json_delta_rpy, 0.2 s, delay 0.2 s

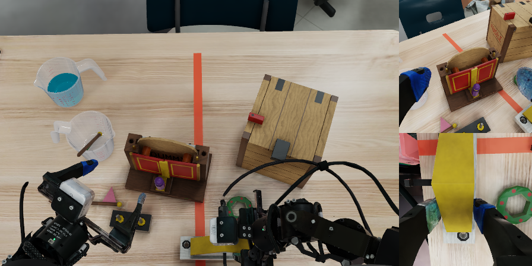R 148 -70 53, 0 41 -91, 100 0 -1, 32. L 220 130 222, 80 -53 -26, -56 -83 -3, 92. Camera 1 2 865, 43 0 -90, 0 -100 0

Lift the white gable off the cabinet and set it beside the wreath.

{"right": {"position": {"x": -0.1, "y": -0.1, "z": -5.2}, "grip": 0.00}}
